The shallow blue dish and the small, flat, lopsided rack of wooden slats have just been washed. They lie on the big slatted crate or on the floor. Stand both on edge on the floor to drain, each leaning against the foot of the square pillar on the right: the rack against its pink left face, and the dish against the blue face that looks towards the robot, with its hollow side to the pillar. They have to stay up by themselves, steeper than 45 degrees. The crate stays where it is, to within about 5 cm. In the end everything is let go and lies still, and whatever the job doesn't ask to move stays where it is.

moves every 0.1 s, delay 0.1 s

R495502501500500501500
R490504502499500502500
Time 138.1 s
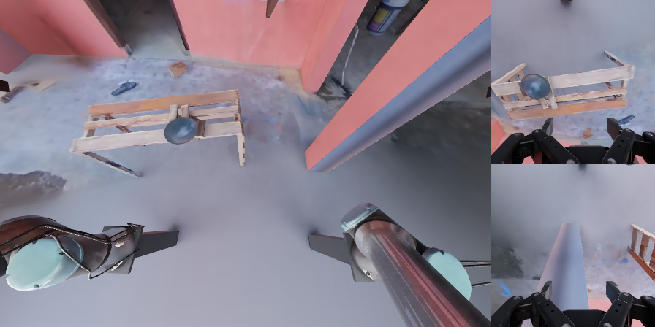C567 R637555311505587548400501507087 L355556320502587549400500502088

R476511504498500505500
R464516507497500507500
R447524510496501510493
R433531513494501513493
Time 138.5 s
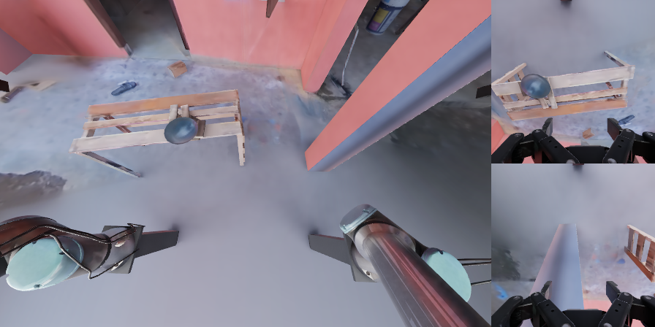C567 R632557312502588547400498507087 L355556320502587549400500502088

R420536515493501515489
R411540516492501517489
R405542517492501517491
R402544517491501518491
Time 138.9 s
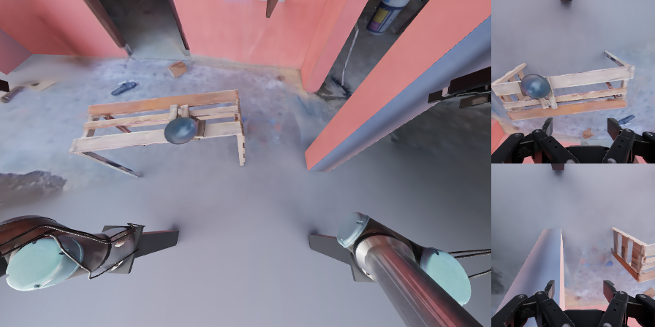C567 R611567316489590542402485508077 L355556320502587549400500502088

R400544517491501518491
R399545516491501518491
R399544516491502518491
R399544516491502517492
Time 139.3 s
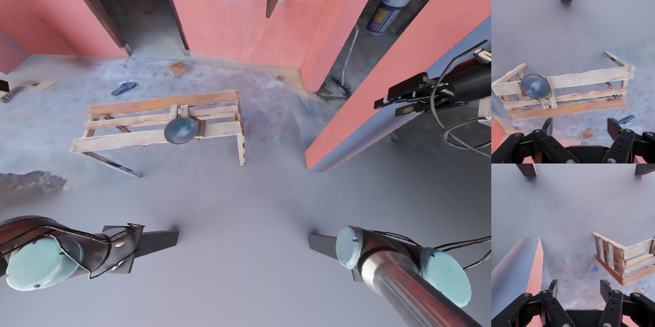C567 R590576320478590537404472510070 L355556320502587549400500502088

R399544516490502517491
R398544516490502517492
R398544515490502517491
R398543515490502518492
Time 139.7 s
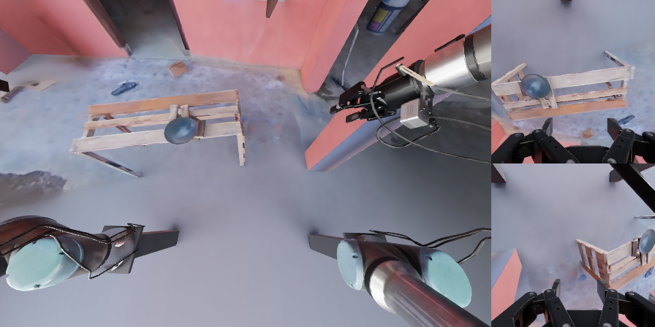C567 R567586325465589531410460515061 L355556320502587549400500503088

R398543515490502518491
R398543514490502518492
R398543514491502517491
R398543514491502517491
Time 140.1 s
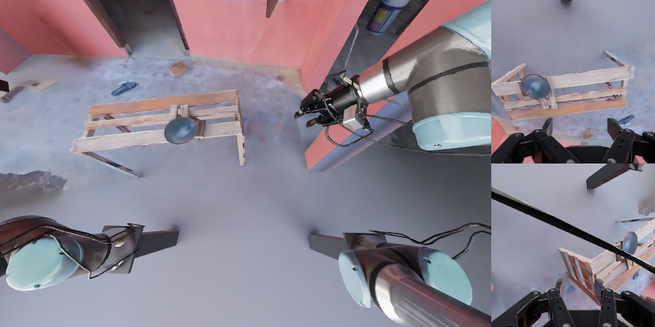C567 R539598330451584524418447521051 L355556320502587549400500503088

R399543514491502517491
R399542514491502518492
R399543513491501518492
R398543513491501518493
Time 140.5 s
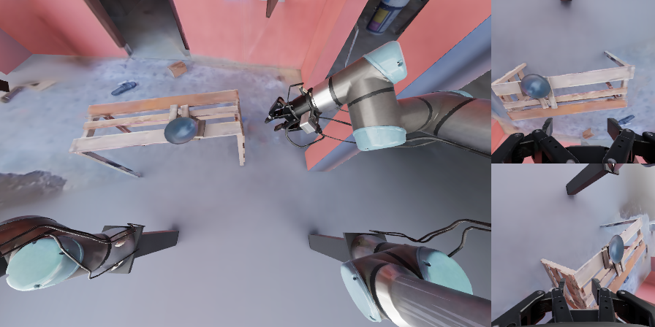C567 R518607333441579520426438525044 L355556320502587549400500503088

R398543513491502518495
R398543513491502518495
R399543513491502518500
R399543513491502518500
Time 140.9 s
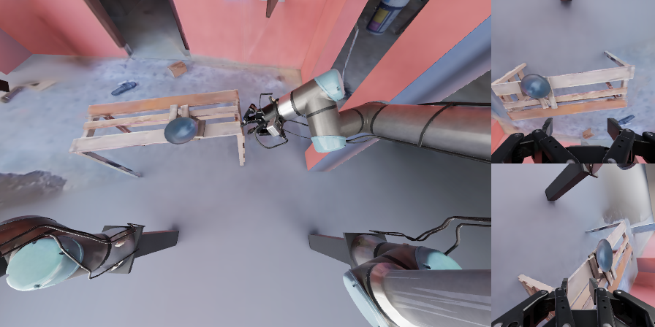C567 R494617338430570515436430531038 L355556320502587549400500503088

R399543512491502518500
R399543512491502518500
R401542511491502517500
R403542511491502517500
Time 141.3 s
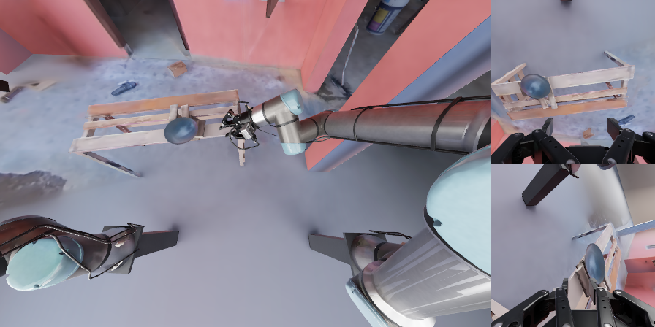C567 R467628342420558512450423539038 L355556320502587549400500503088

R414537509492502515500
R423534508493502513500
R440526505495501510500
R455520504496501507500
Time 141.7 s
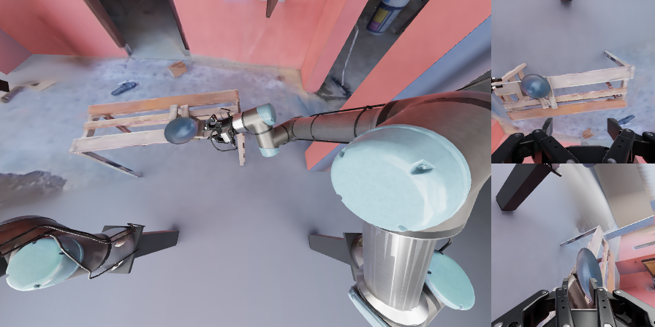C567 R448636345414550510459420544038 L355556320502587549400500503088

R471513502497500505500
R482508501498500503500
R490505500
R495503500
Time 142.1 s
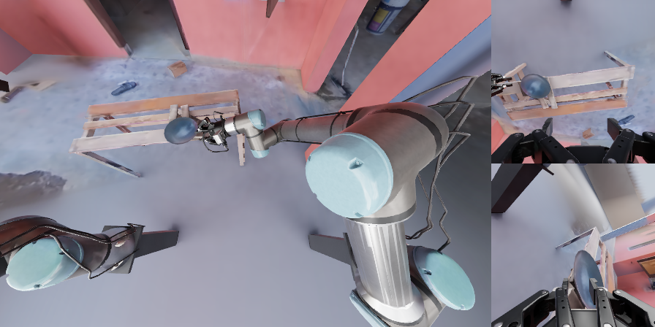C567 R440640346411546509463419546038 L355556320502587549400500503088

R497502500
R498501500
hold
hold
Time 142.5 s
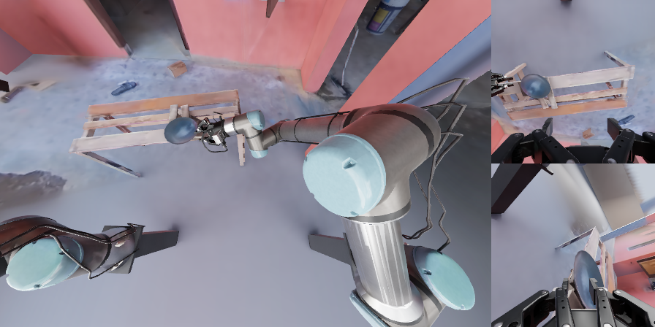C567 R439640346411545509464419546038 L355556320502587549400500503088

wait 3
R496502500
R491505499
R479512499
R469518499
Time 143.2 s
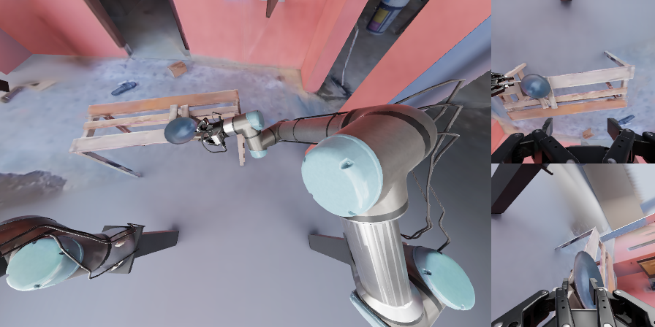C567 R438641346411545509464419546038 L355556320502587549400500503088

R465520500
R465520501
R468518501
R471516502
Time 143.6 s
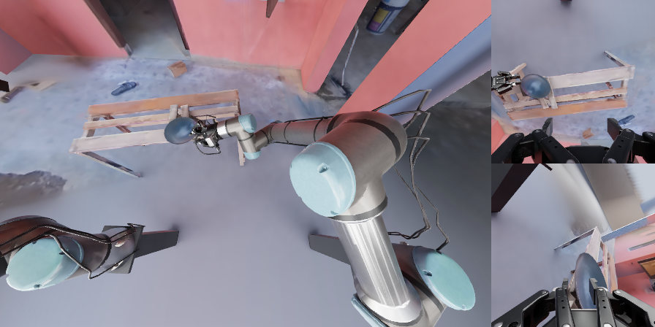C567 R430645346411545509464419546038 L355556320502587549400500503088

R477513502
R482510501
R488507501500500500462
R493504501501500500462
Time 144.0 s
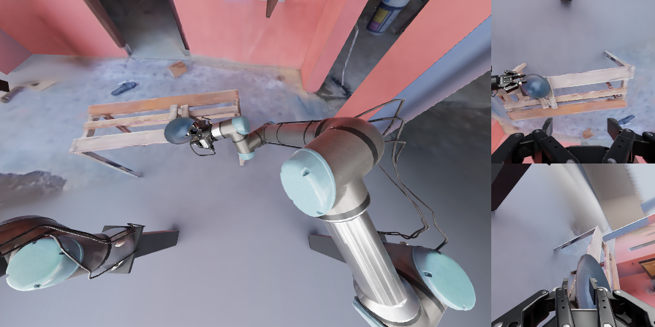C567 R424648346411545509464419546038 L355556320502587549400500503088

R496502501500500500462
R499501500
R500501500500500500477
R500501500500500500492
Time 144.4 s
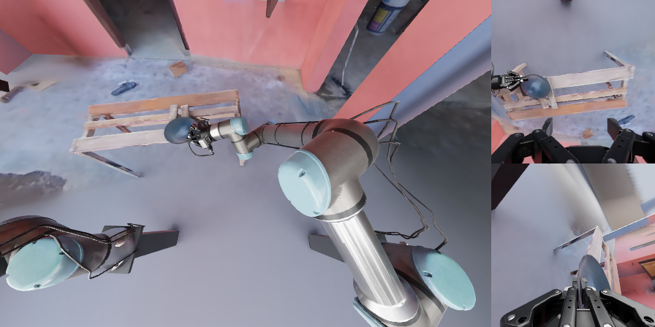C567 R423649346411545509464419546006 L355556320502587549400500503088

R500501500500500500495
R500501500500500500495
R500501500500500500495
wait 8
R500494500
R500488500
R505477497500501499495
R510467494500502499495
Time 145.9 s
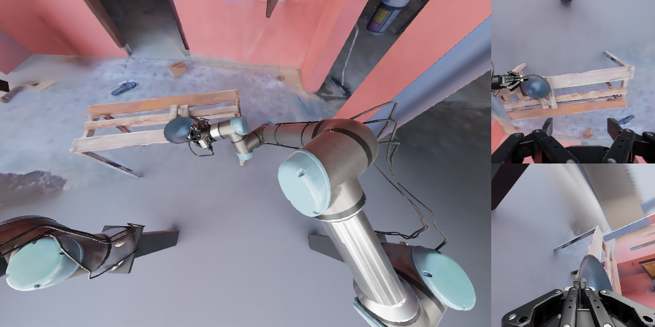C567 R423649346411545509464419546005 L355556320502587549400500503088

R526464482501505496495
R542466471501508494495
R559468459500511491495
R572469451500513489495
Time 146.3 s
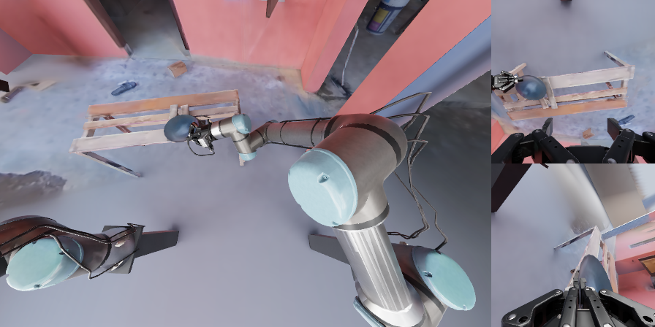C567 R428642343413548512463420548005 L355556320502587549400500503088

R583475446499515486495
R590481444498516484495
R595492445497518481495
R598501447495519479495
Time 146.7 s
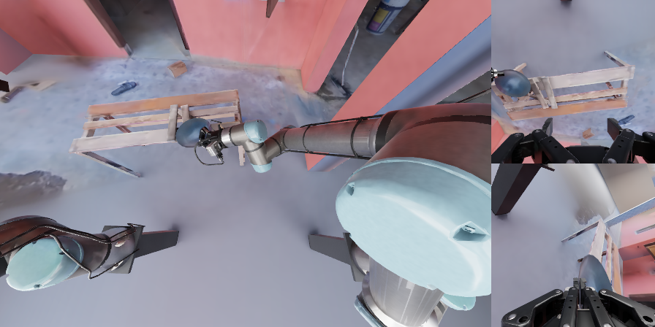C567 R446636330421557522460425553005 L355556320502587549400500503088

R600513451493520477495
R601521455491521475495
R602531462489522473495
R601539468487523471495
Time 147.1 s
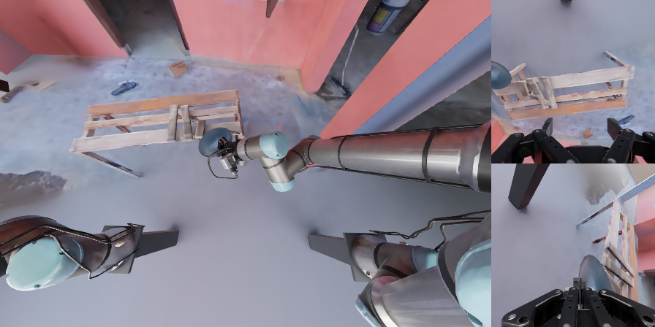C567 R470638318437572529457436564005 L355556320502587549400500503088

R600547476486524469495
R598553482485524468495
R596558488485524468495
R595561493485524467495
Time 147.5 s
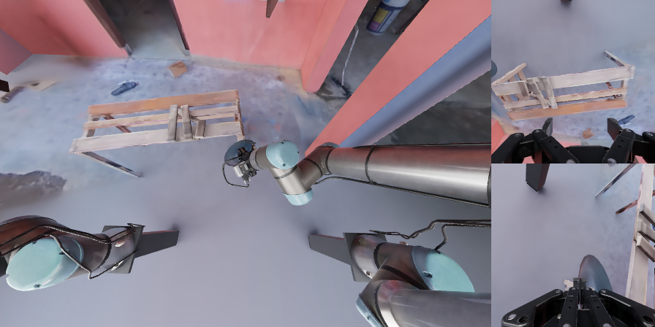C567 R496651311467590529458459581005 L355556320502587549400500503088

R594564497485524467495
R592566501485524468495
R591568503485524468495
R589568506486524469495
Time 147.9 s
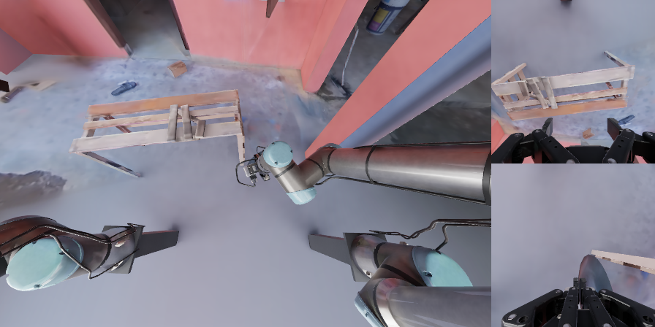C567 R516665310495598521466478592005 L355556320502587549400500503088

R588569507486523470495
R587569507486523470495
R587570508486523471495
R586570508486523472495
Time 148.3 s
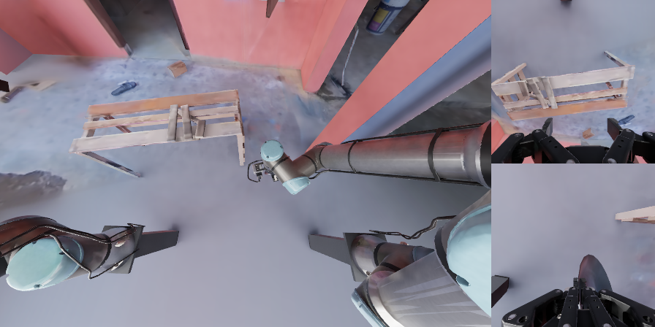C567 R537682311523597507482497598005 L355556320502587549400500503088

R586570509486523473495
R585570510486522473495
R585570512486522473495
R584570513485522472495
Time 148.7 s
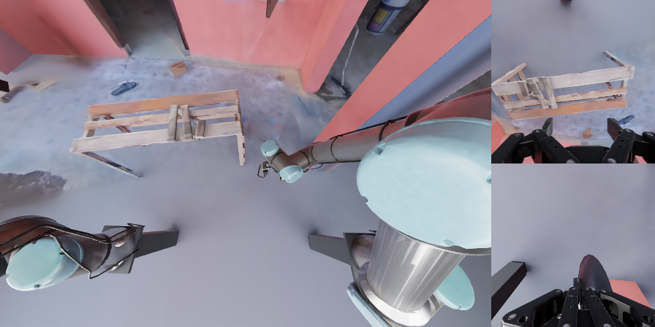C567 R561702314546588486505513599005 L355556320502587549400500503088

R584570515485522472495
R584570516485522471495
R584569518486520471495
R584568520486519470495
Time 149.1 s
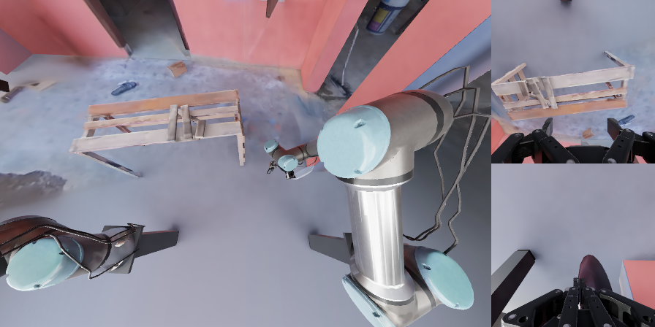C567 R578716317559574468524521595005 L355556320502587549400500503088

R583566522487517470495
R581564523487515469495
R573557522489512472495
R565550520490510475495
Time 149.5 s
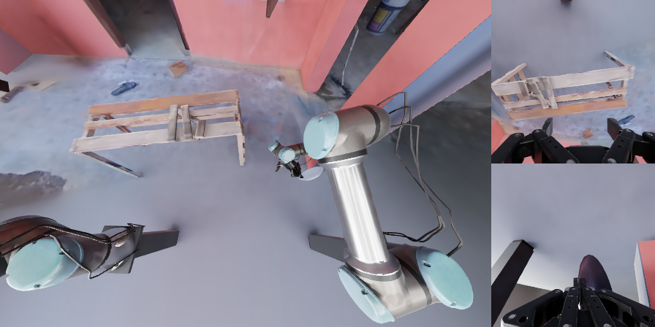C567 R600735322570550449546523586005 L355556320502587549400500503088

R551538515492508481495
R539529512494506485495
R525518507496504491495
R515511505498502494495
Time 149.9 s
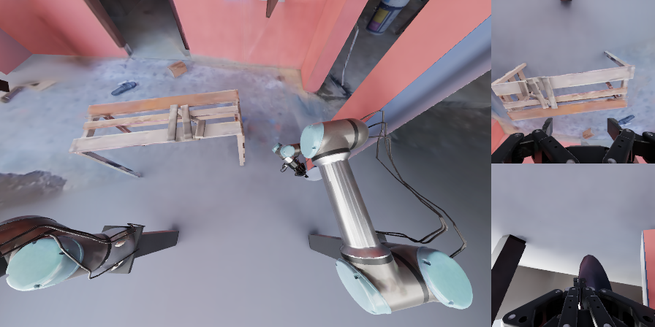C567 R611743325573536443554521582005 L355556320502587549400500503088

R508505503499501497495
R504502502
R502501501
hold
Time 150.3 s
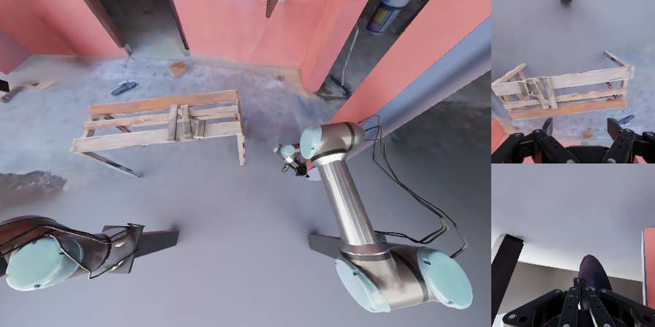C567 R614745326574533441556520581005 L355556320502587549400500503088

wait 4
R503503502
R507507504
R514515509499501501495
R521522513
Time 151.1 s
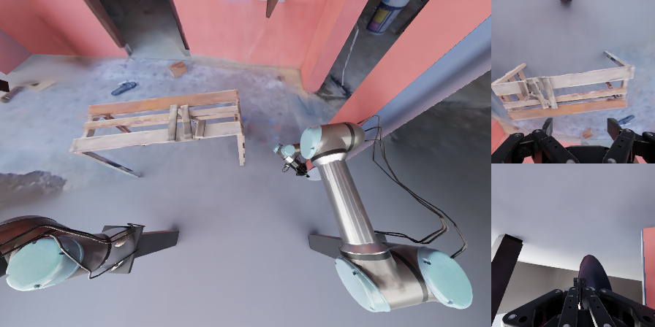C567 R615746327574533441556520581005 L355556320502587549400500503088

R526528516498502502495
R529531518498502502495
R527529517498502502495
R524526516
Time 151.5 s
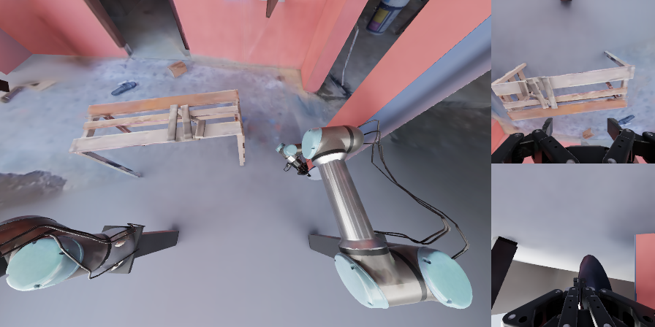C567 R621752330573533440557521580005 L355556320502587549400500503088

R518520513
R512516511
R508512509
R505509508
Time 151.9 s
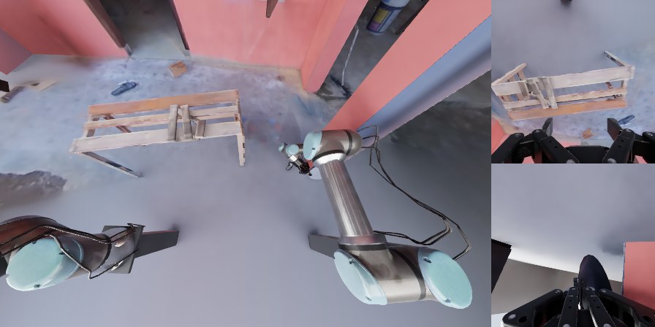C567 R625757334572533439557522579005 L355556320502587549400500503088

R503508507
R503507506
R502505505
R501503503
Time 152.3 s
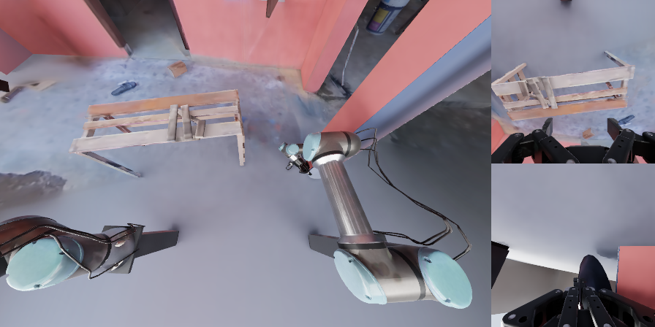C567 R626759335572533439557522579005 L355556320502587549400500503088

R500502502
hold
hold
hold
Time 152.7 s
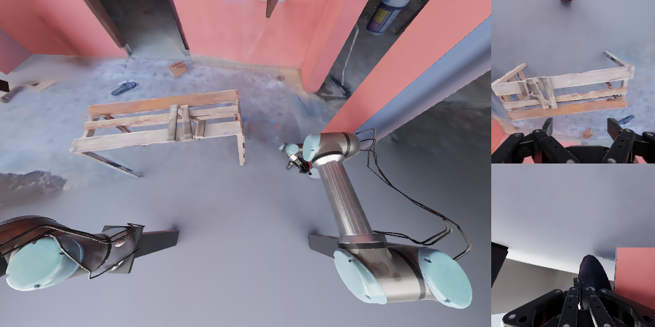C567 R627760336572533439557522579005 L355556320502587549400500503088

hold
R500500500499500500521
R500500500499500500521
R500500500500500500521
